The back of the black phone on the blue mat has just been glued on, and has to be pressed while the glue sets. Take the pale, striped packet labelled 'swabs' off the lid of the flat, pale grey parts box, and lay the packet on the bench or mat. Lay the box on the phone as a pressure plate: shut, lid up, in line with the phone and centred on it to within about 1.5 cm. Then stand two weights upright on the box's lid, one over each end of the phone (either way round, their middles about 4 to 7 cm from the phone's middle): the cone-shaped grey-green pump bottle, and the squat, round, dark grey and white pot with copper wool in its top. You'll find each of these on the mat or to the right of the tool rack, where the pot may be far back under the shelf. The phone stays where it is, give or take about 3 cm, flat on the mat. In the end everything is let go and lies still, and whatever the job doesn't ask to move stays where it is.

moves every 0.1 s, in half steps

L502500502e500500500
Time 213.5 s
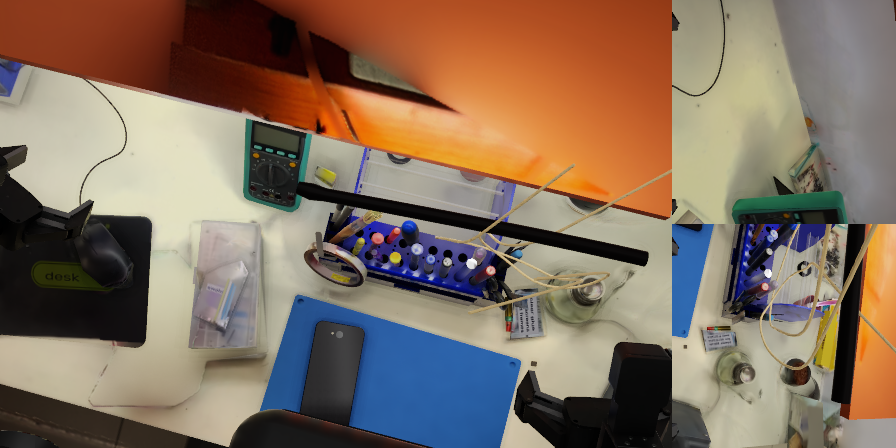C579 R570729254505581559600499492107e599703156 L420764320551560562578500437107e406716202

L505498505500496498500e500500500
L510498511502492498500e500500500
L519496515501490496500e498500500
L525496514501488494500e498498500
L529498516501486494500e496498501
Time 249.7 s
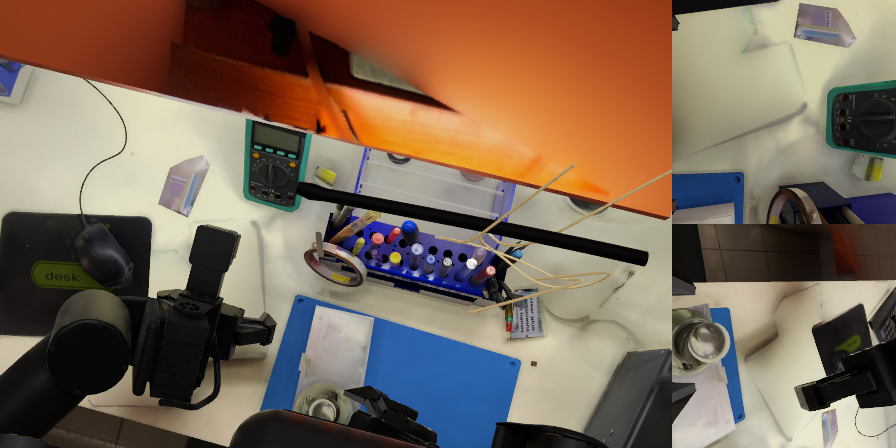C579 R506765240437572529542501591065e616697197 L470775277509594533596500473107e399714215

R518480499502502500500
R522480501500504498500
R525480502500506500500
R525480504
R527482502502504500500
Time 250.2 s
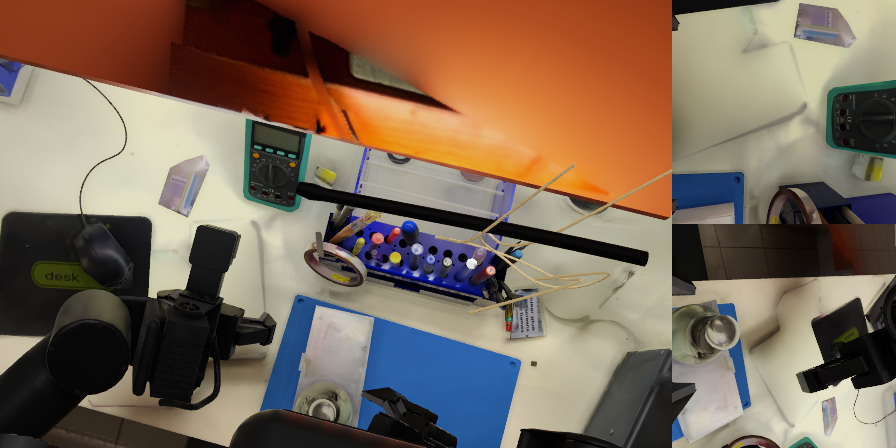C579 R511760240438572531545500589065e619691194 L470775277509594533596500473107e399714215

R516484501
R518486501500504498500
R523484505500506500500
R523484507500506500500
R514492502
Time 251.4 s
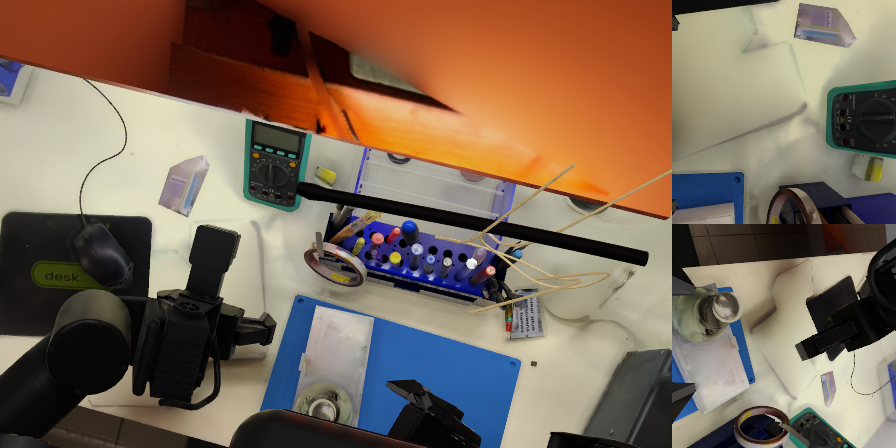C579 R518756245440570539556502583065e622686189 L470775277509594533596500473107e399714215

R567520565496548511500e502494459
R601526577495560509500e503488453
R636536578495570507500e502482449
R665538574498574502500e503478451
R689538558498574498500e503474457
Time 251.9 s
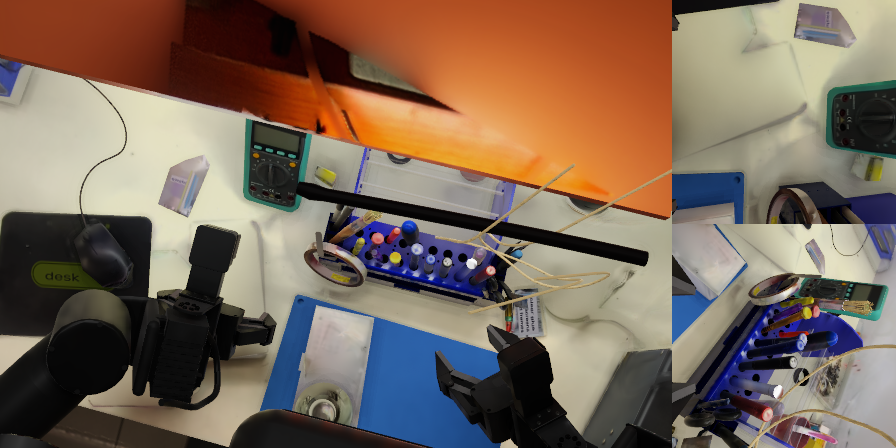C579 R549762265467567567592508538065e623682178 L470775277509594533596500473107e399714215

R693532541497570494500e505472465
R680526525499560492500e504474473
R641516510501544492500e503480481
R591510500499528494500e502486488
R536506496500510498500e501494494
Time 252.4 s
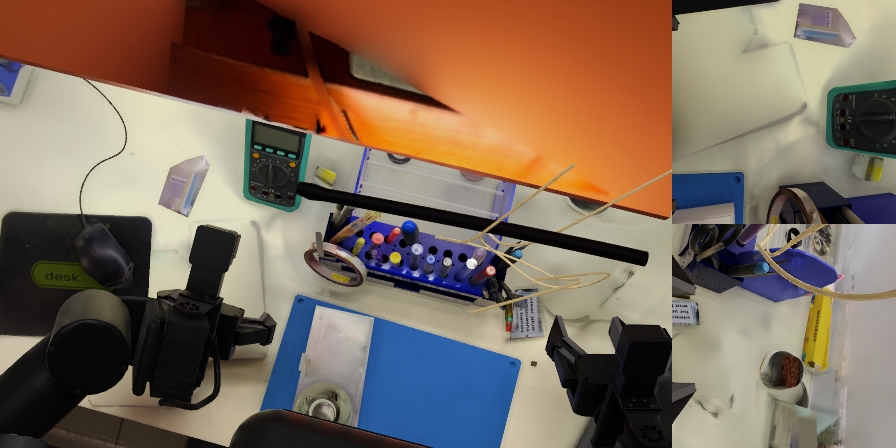C579 R583765271499567574600503498065e624677173 L470775277509594533596500473107e399714215

R508504497
R502502498
hold
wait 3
R501502506e498508500
R506508525504502497500e490528500
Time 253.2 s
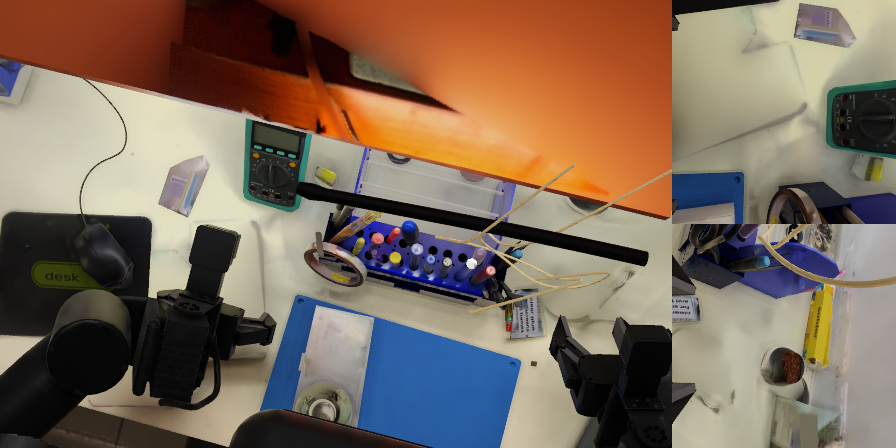C579 R585766272500567574600502497065e623679173 L470775277509594533596500473107e399714215

R510512553510504496500e476558500
R514518577514506496500e462584502
R522524590513510494500e447598508
R529532593511516494500e431608515
R530540588506520497500e421608522
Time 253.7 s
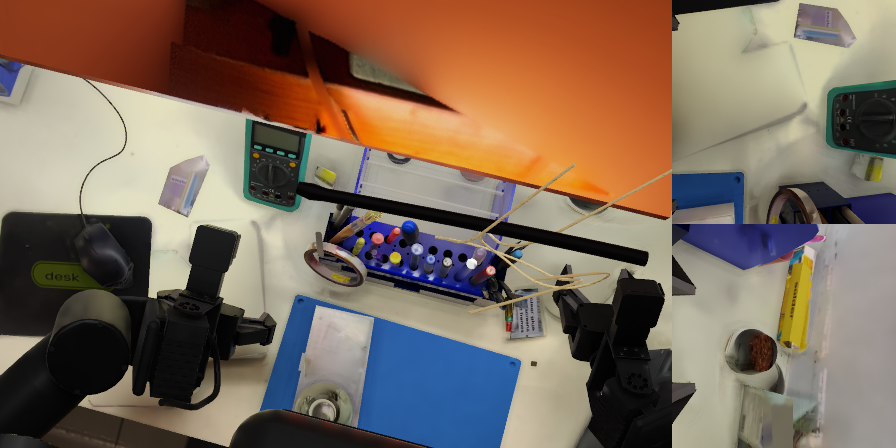C579 R590774290510561579599497490065e611700174 L470775277509594533596500473107e399714215

R526550575500522500500e412600530
R520556562496522503500e409588536
R507562545493520507500e411574538
R497558533491518509500e419558537
R491546522491514509500e436540530
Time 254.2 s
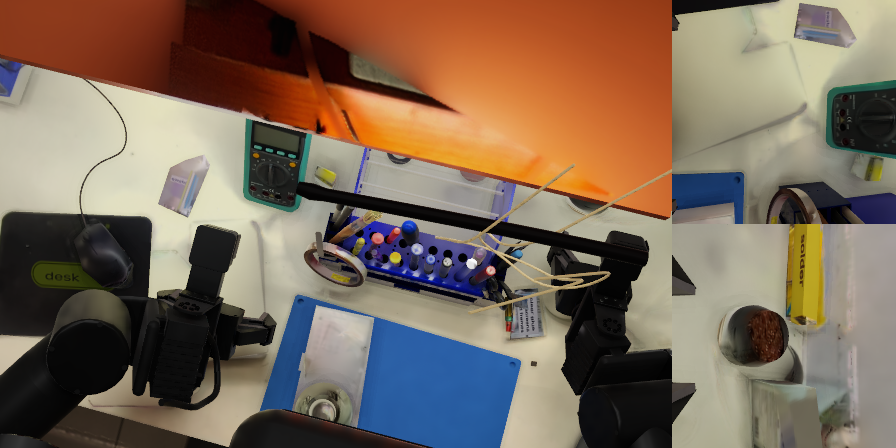C579 R593789301520566572597499474065e591718182 L470775277509594533596500473107e399714215

R490528514495508507500e461522520
R495510507e483508509
R499500504
hold
hold
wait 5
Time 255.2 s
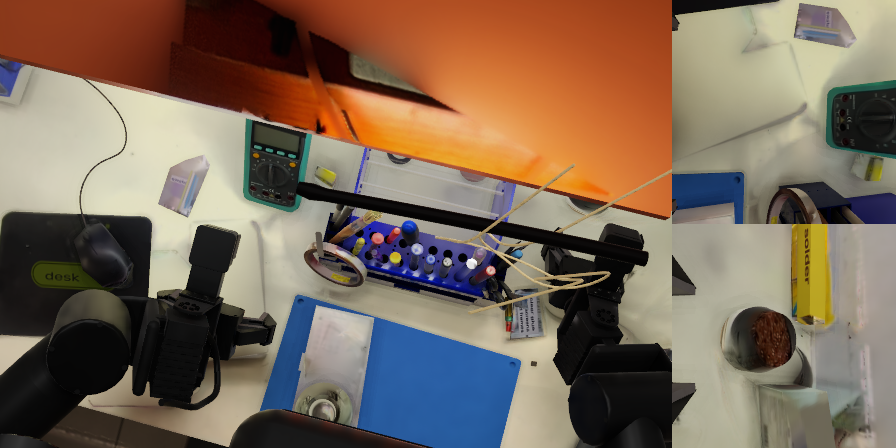C579 R592791302521567571596500472065e586721184 L470775277509594533596500473107e399714215

R504504512500500498520
R505506521502500498520
R505506530502500500514
R504506524
R506504525502500500500
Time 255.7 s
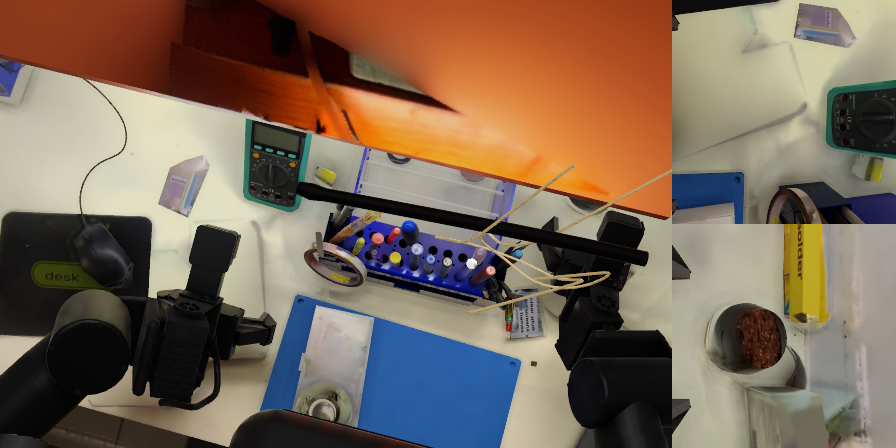C579 R594793307521567571596500472084e585722189 L470775277509594533596500473107e399714215

R506506527
R505508530504500499500
R503504522
R503506520
R506506525
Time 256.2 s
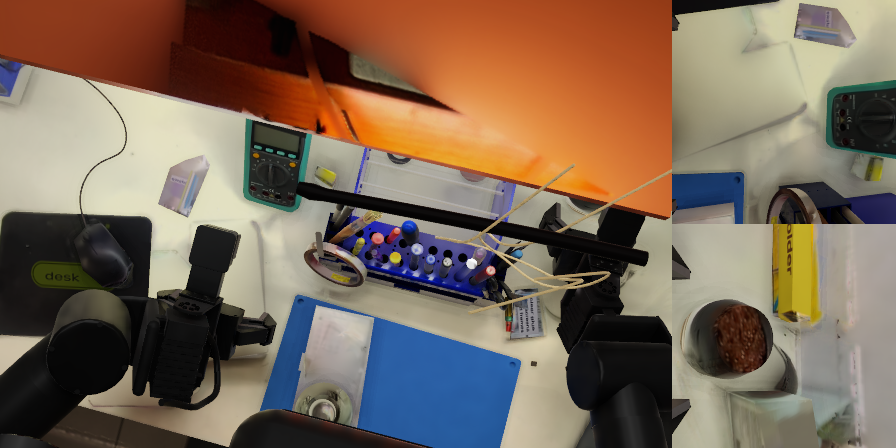C579 R595795313522566572596500472084e584722195 L470775277509594533596500473107e399714215

R505506532
R504504524502498500500
R504504524
R508508523
R507508529
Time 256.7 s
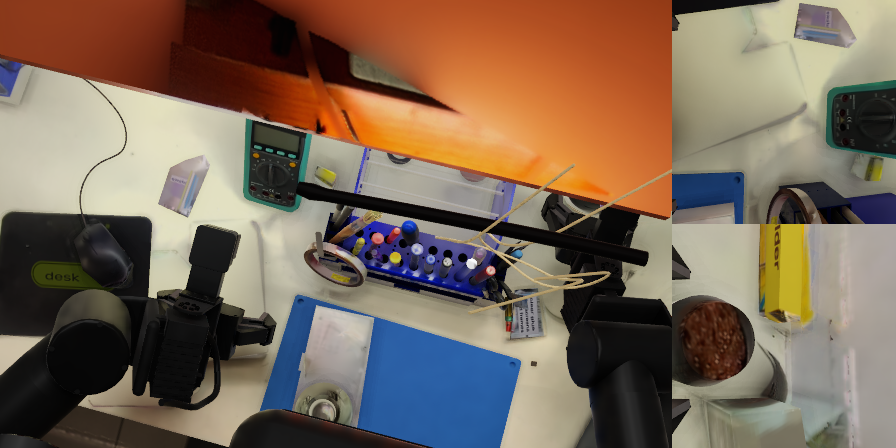C579 R597797319521565573596500472084e583722202 L470775277509594533596500473107e399714215

R507506529
R507506529
R507508529
R503506522
R500500510502500500474
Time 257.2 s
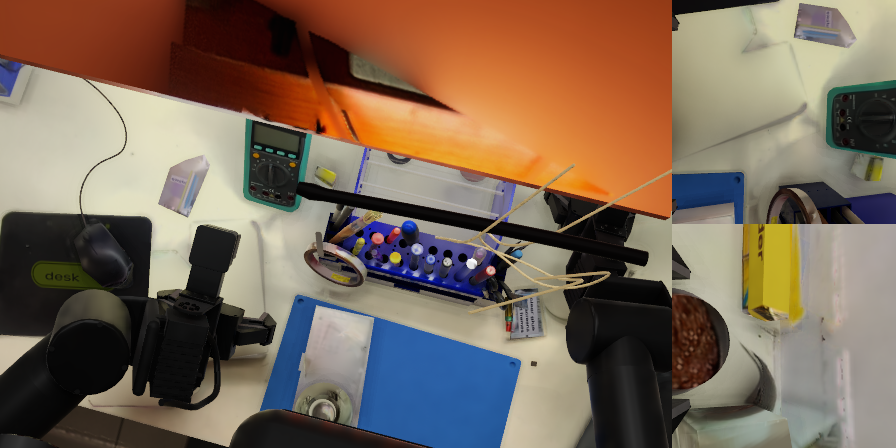C579 R598799325521565573596500472081e581721209 L470775277509594533596500473107e399714215

R500500502502500500474
R500502500500500500481
R498502498500500500487
R498502498500500500487
R498502498500500500487
R497492494
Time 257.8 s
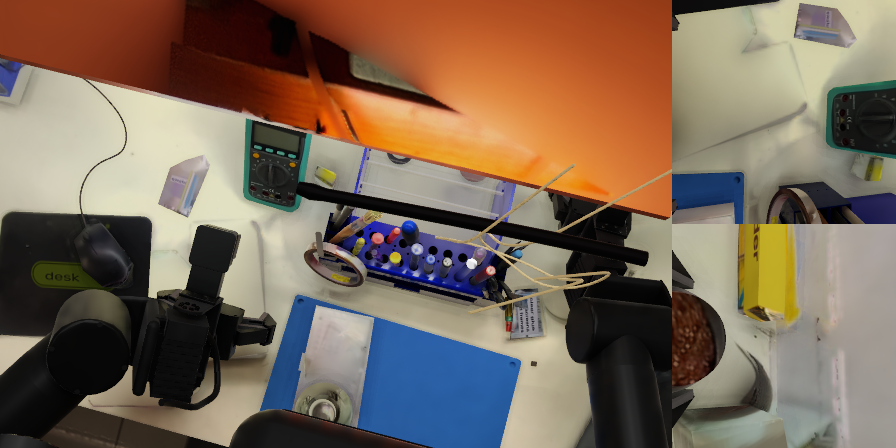C579 R598798325521564574596500472073e581721209 L470775277509594533596500473107e399714215

R496480488
R500472490
R505476483502498500490
R502484475
R504490471500498500490
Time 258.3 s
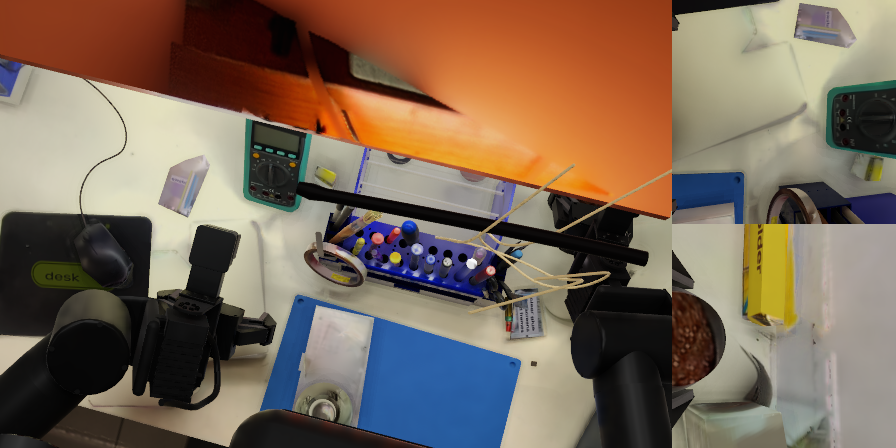C579 R597794321520564574597500474073e584721202 L470775277509594533596500473107e399714215

R500490474502498500490
R502490473502498498490
R502494471e520494471
R502494475502498500490e520494475
R501492480
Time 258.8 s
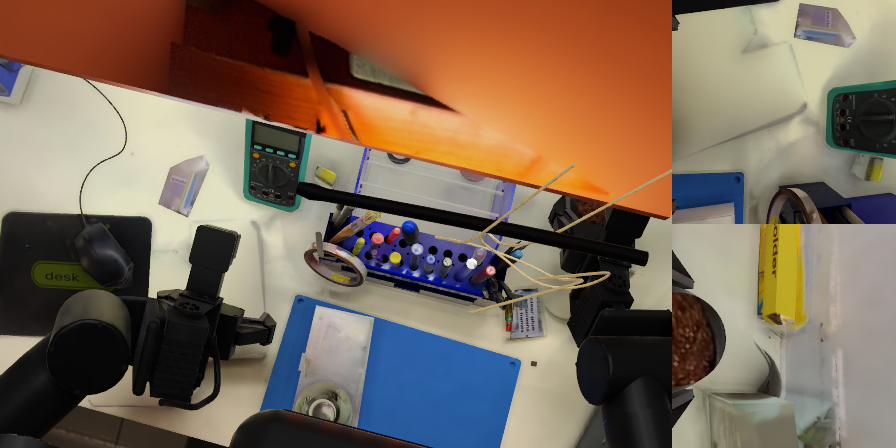C579 R596792315519563575597500476073e587721195 L470775277509594533596500473107e399714215

R499492480
R499490482
R503492483
R502492486500498500490
R504494487
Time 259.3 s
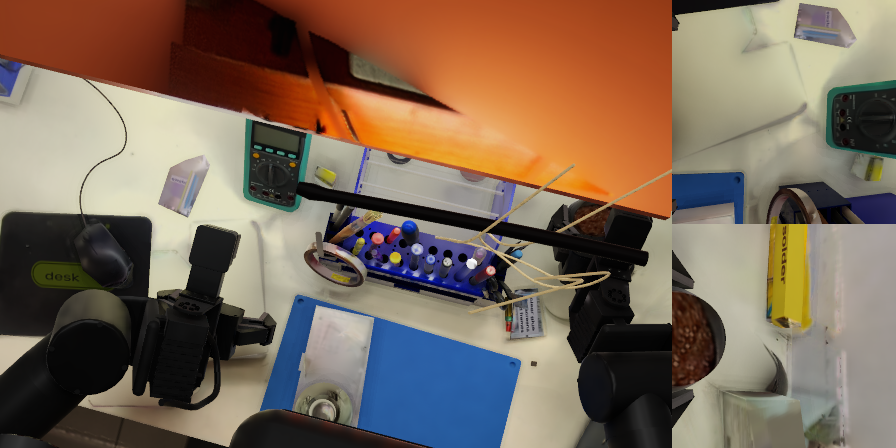C579 R595791311518563575597500477073e589720191 L470775277509594533596500473107e399714215

R504492489
R502492490
R503494493
R502490488
R501484480
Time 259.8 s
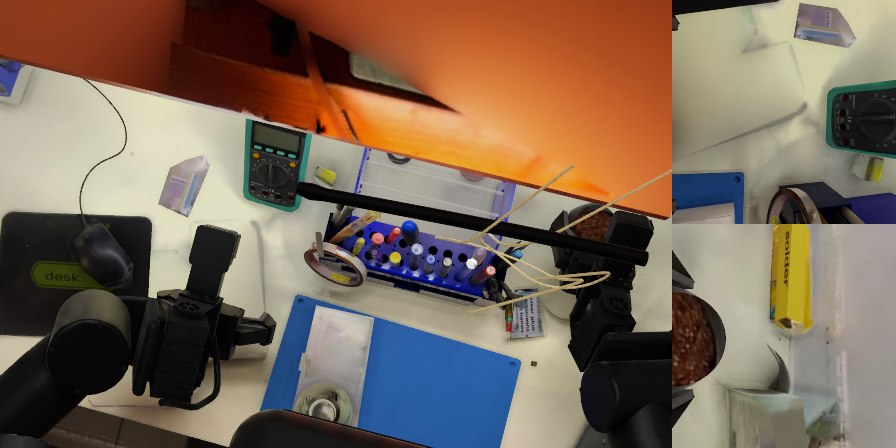C579 R594789308517563575597501477073e590720188 L470775277509594533596500473107e399714215

R500482474
R501490484
R503496495
R504498501
R504496501
R504496501
R504496501
R504498501
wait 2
R501498492e503498491
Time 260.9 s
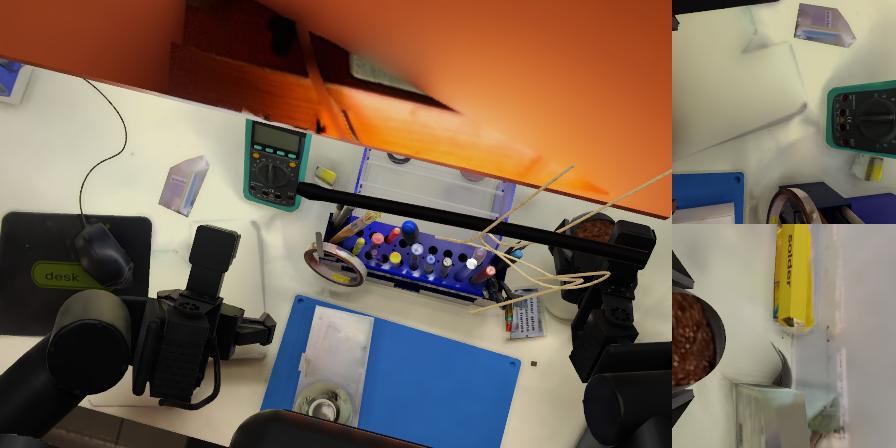C579 R594788305518563575597500477073e591718183 L470775277509594533596500473107e399714215

R497494470500500498490e504494473
R490492439495500497490e508488446
R482488412493500497490e511480425
R473480393492500499490e514468411
R462470383490498498490e517456404
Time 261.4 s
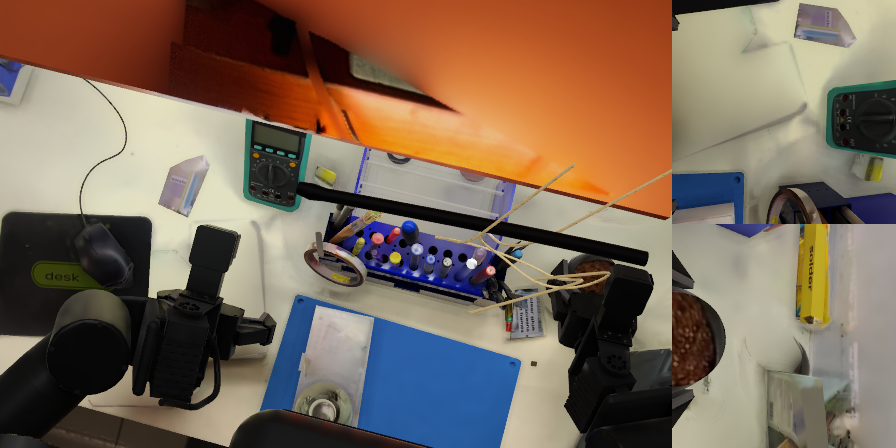C579 R591782287520565573597497476073e594713169 L470775277509594533596500473107e399714215

R451458378490494498490e517446404
R439448382490490500490e518438408
R436444388490490500490e520434420
R432442401490490500490e520434434
R436448417492488501490e519440451
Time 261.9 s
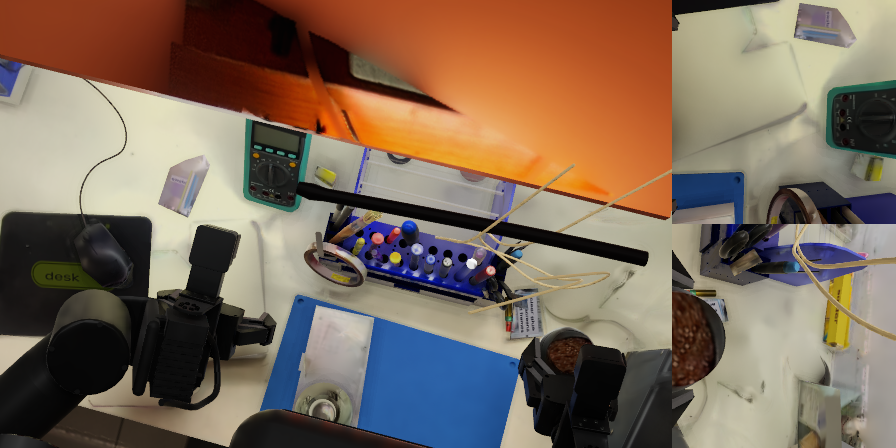C579 R576768261515570569599494484073e598699150 L470775277509594533596500473107e399714215

R448458437494490503490e513452464
R468476461494494503490e507470479
R485492482e503488491
R497498494
hold
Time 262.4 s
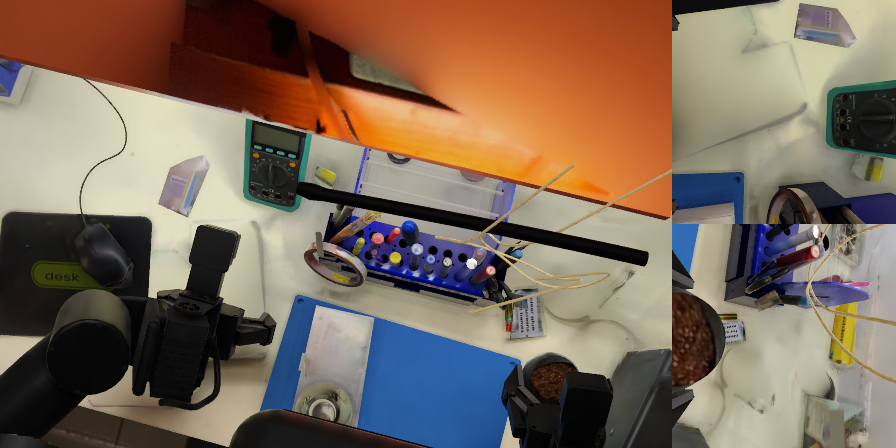C579 R571763255512572568599495488073e600694146 L470775277509594533596500473107e399714215

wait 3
R498502502e498502500
R490504512504494501490e497508505
R475506524507488505490e493516509
R461512534509484507490e490526516
R450512546511478508490e488534524
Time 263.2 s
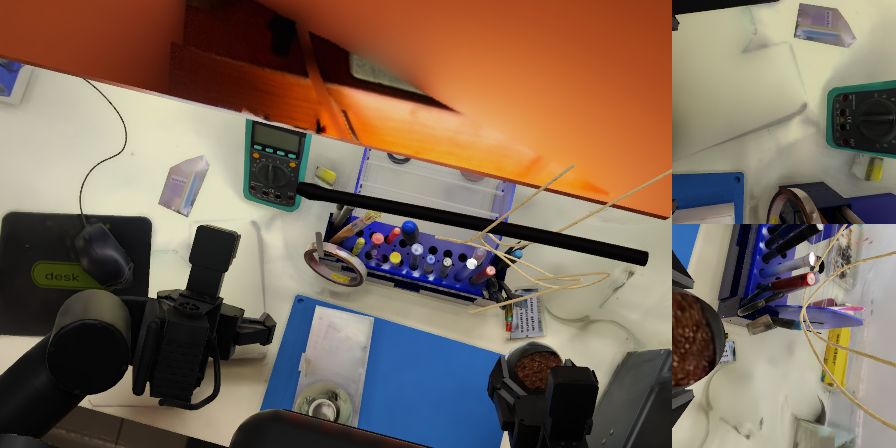C579 R565765260502570572600499498073e599697148 L470775277509594533596500473107e399714215

R435514551514470510490e486538528
R425512554514466510490e485542537
R413514552514462510490e484546543
R405512551513456508490e486546551
R396512545511450508490e485546557
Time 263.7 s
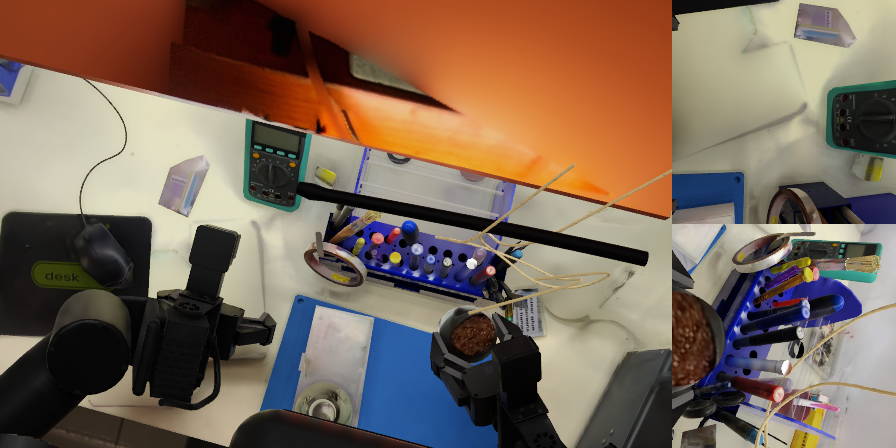C579 R543769271469560574594506534073e596707158 L470775277509594533596500473107e399714215

R394512537511448506490e485544561
R395512528509446503490e486540565
R398514518506444499490e486536569
R406514509506446497490e486532569
R417518499503448493490e488526567
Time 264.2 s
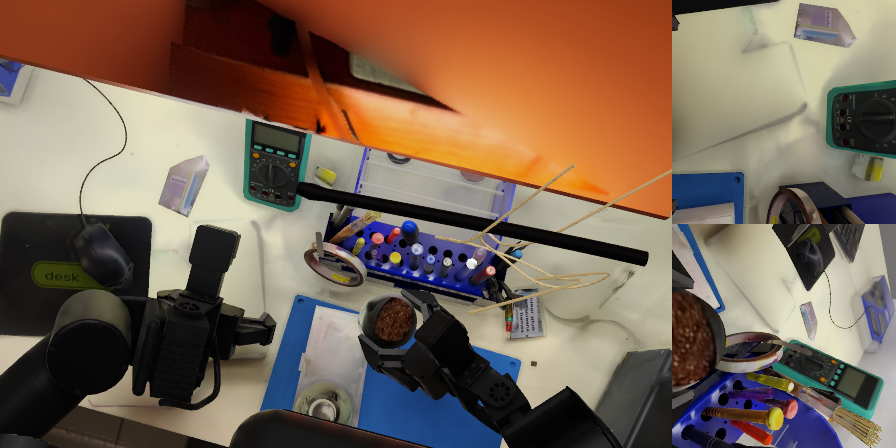C579 R518774274437557552566504575073e592716173 L470775277509594533596500473107e399714215

R428520495501450492490e488520567
R442518493501454492490e489516560
R458516492500460490490e492512552
R468514491500468490490e493508544
R479510495499478494490e495504533
